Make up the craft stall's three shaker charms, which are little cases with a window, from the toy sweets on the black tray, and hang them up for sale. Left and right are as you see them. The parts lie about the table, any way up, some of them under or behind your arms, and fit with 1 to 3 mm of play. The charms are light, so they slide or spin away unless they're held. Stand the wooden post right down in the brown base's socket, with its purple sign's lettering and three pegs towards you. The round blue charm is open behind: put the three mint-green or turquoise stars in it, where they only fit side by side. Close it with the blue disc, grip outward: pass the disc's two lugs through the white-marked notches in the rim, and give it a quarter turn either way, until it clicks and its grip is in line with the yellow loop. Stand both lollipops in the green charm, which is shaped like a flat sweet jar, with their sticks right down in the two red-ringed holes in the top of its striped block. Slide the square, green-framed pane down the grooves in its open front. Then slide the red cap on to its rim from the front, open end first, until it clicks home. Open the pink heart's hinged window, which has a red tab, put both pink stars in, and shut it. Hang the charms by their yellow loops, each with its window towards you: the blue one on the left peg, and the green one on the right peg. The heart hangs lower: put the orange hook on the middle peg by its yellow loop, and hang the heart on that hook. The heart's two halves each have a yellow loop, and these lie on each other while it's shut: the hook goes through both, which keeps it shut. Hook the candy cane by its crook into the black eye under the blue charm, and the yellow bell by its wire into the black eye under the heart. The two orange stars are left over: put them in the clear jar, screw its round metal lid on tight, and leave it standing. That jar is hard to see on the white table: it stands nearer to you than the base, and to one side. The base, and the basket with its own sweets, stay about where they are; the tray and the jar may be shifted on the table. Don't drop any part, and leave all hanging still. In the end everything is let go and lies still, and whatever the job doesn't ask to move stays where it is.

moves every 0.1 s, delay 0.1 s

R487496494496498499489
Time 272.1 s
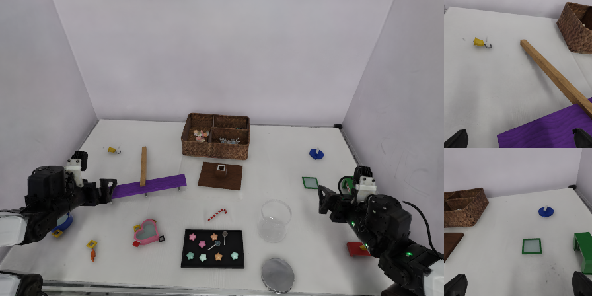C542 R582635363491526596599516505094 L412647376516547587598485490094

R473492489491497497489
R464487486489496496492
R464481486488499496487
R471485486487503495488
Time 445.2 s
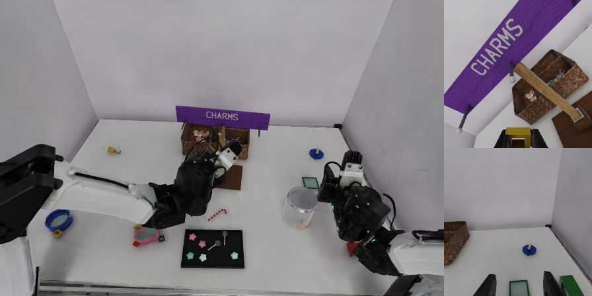C542 R579621371512501599599500488041 L496615380513507599568572486020

L509489506509499495500
L507489506508499495500
L507489506508500495500
L507490506507500495500
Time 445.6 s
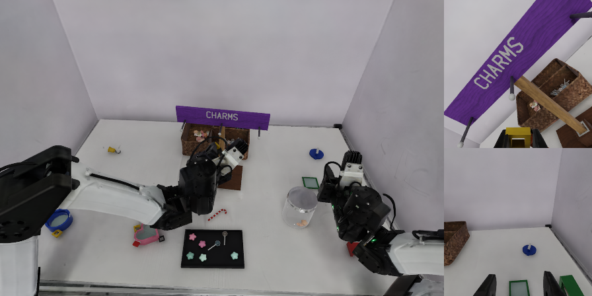C542 R579621371512501599599500488041 L499612381514500599567573490020

L505493506506500495500
L504495505505500496500
L502496504504500495500
L501497503503500495500
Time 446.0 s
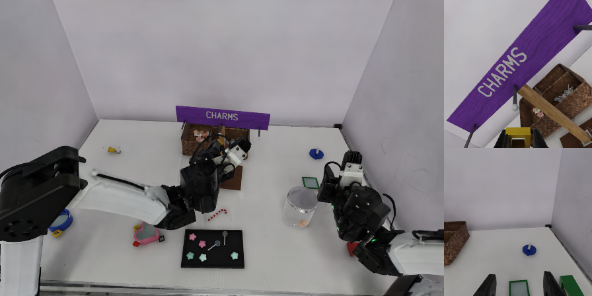C542 R579621371512501599599500488041 L500611382514496599567574494020

L501499502502500495500
L501500503502500495500
L501500503502500495500
L501500502502500496500
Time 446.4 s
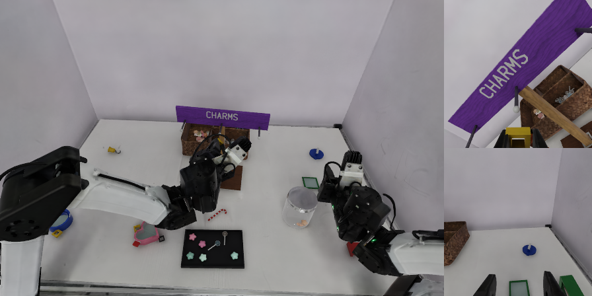C542 R579621371512501599599500488041 L501611382513495599568573494020

L500499501501500497500
L500497500
L500497500
hold
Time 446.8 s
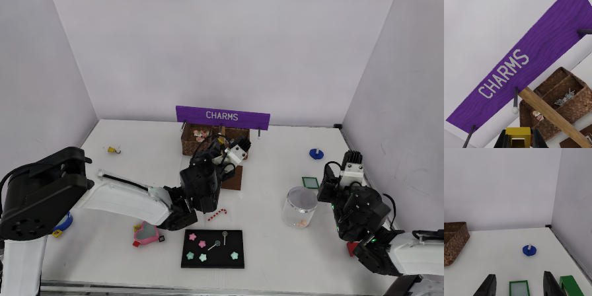C542 R579621371512501599599500488041 L501611383513494599570572495020

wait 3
L500499504
L500498506
L501498508
L501501509
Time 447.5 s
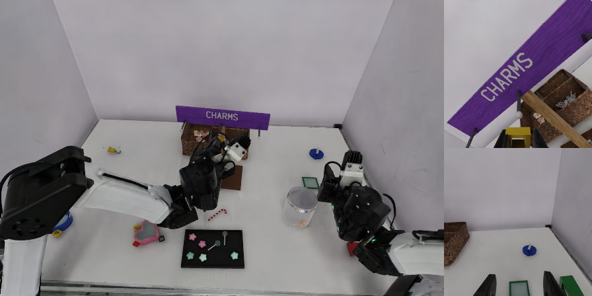C542 R579621371512501599599500488041 L501609384513493599571570496020

L502503509
L503506509497501502500
L503508506497501502500
L504510504497501502500
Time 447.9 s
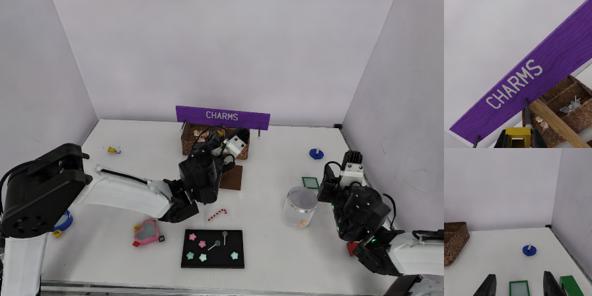C542 R579621371512501599599500488041 L500606387513492599572569497020

L503511501497501503500
L503511500498501503500
L502510500498501502500
L502509500
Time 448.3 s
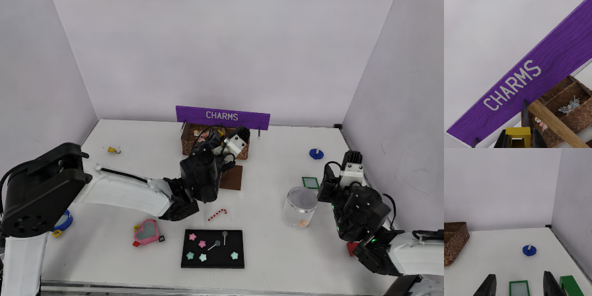C542 R579621371512501599599500488041 L501607387513493599572570495020

L502509500
L501508500
L500505500
L500502500
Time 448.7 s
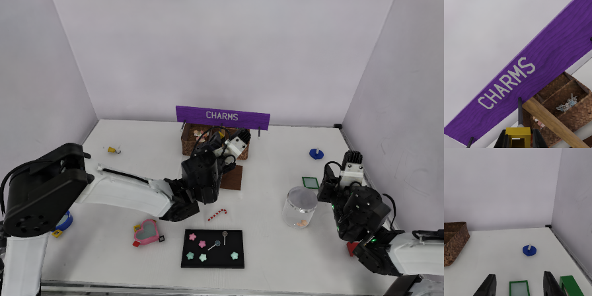C542 R579621371512501599599500488041 L501609387514494599571571494020

hold
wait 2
L499500501499499500500
L500501502499498501500
L500500504
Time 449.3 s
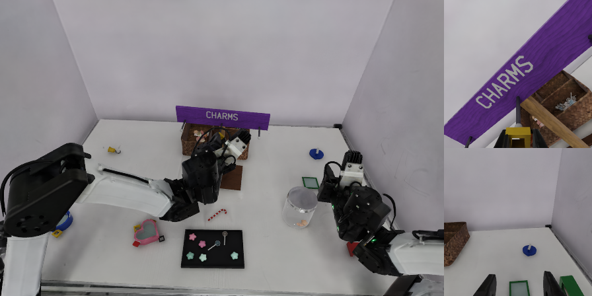C542 R579621371512501599599500488041 L501610387514495599570571493020

L500498505
L500497506
L499496506
L499496506
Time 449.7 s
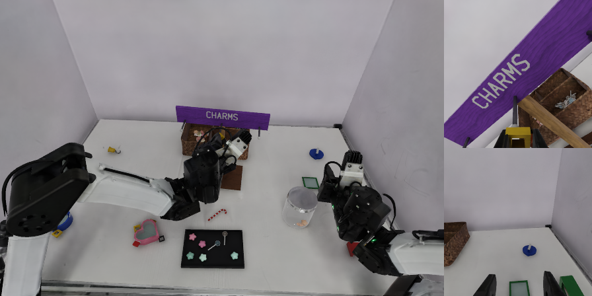C542 R579621371512501599599500488041 L501610389513496599569572493020

L500496506
L501496506
L502496506
L501496505
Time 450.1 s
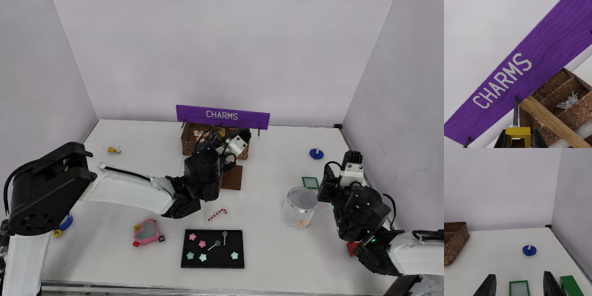C542 R579621371512501599599500488041 L501610390513496599570572494020

L501496503
L501496502
L501496501
L502496501
L501496501
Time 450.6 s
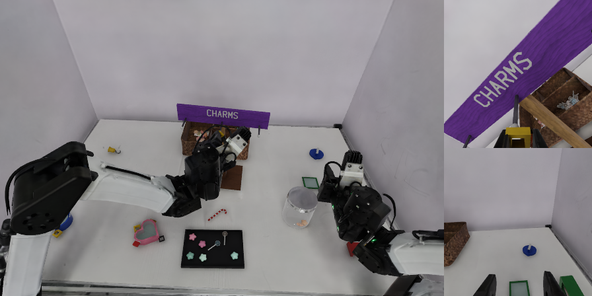C542 R579621371512501599599500488041 L501610391512496599570572494020

L501497501
hold
hold
hold
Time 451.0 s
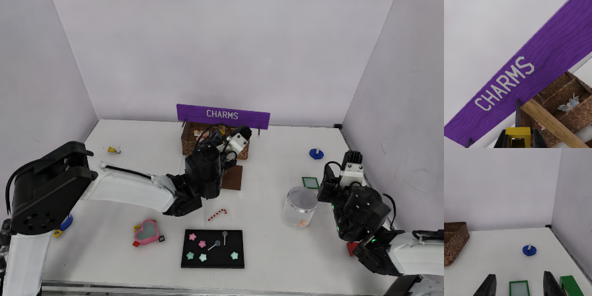C542 R579621371512501599599500488041 L502609391512496599570571494020

hold
hold
hold
hold
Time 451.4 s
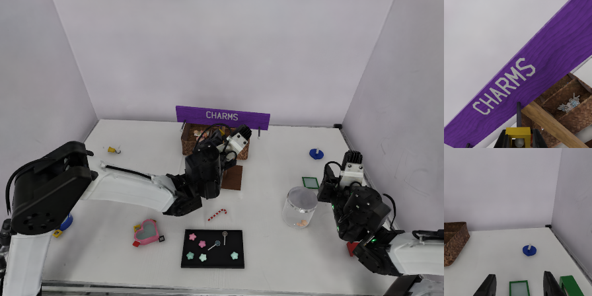C542 R579621371512501599599500488041 L502609391512496599570571494020

L501500503
L501500506
L501500506
L501501506
L501501507
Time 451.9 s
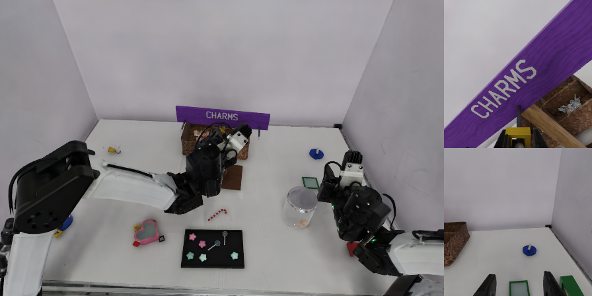C542 R579621371512501599599500488041 L502609392512495599570571495020

L502501505
L501502505
L501503504
L501503503
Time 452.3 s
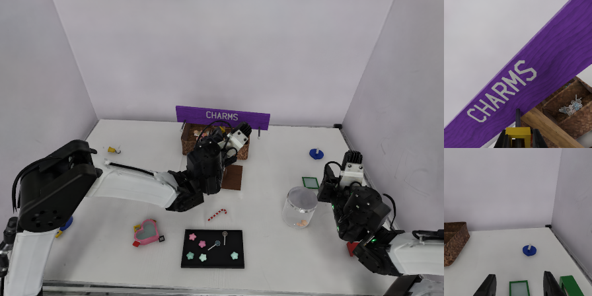C542 R579621371512501599599500488041 L502610394512496599570571495020

L501501501
hold
hold
hold
L500500500500500499514
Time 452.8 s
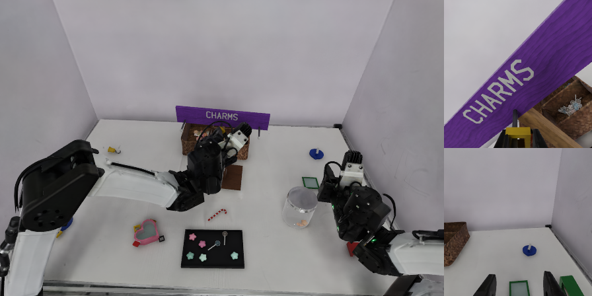C542 R579621371512501599599500488041 L502610395512496599570571494020

L500500500500500499513
L500500500500500500510
hold
hold
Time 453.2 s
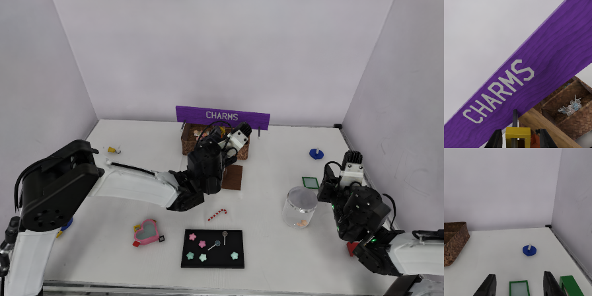C542 R579621371512501599599500488041 L502610395512496599570571494032

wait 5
L500500491
L501501483
L499502475
L496502470
L494502472
L490496475
L490495477
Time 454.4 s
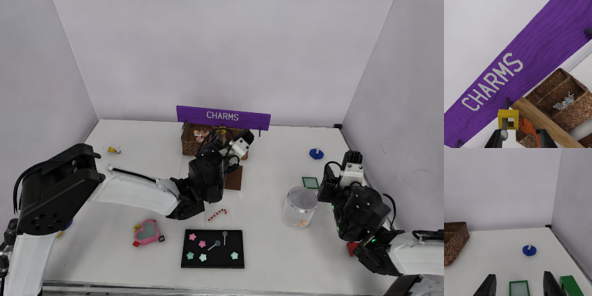C542 R579621371512501599599500488041 L503612390513496599570571494032

L490494477
L491492479
L489488482
L487486483502499497500
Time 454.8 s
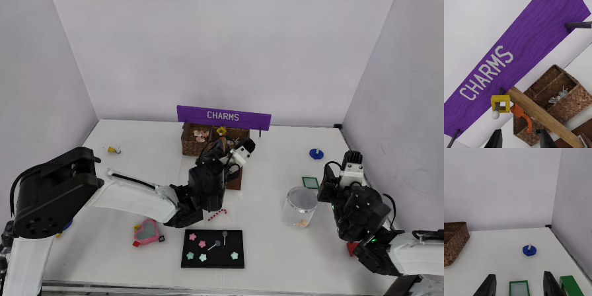C542 R579621371512501599599500488041 L504615385514498599568573492032

L487486483502499497500
L488486483502499498500
L490486486502499498500
L490487488
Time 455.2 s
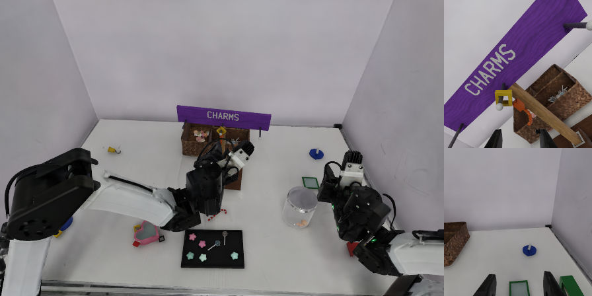C542 R579621371512501599599500488041 L503614382514497599569572492032

L489488491
L489488491
L490488491
L490487492
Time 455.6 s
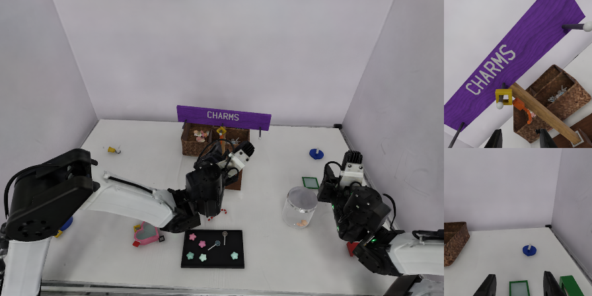C542 R579621371512501599599500488041 L503614382514497599569572492032

L492487493
L495491496
L497498498
L500505500
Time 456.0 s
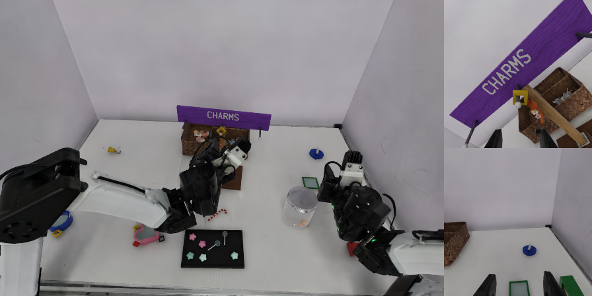C542 R579621371512501599599500488041 L500609380513494599571570495032

L501506500
L502504500
L502504500
L502504500
L501504500
L501504501
L501504501
L501504501
L489513496492502501510
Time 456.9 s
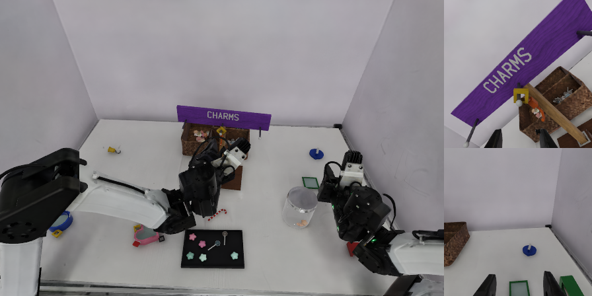C542 R579621371512501599599500488041 L500610380513495599571571495032

L478522492485505501510
L478520492486505501506
L476514489483507498511
L476516487481508496510
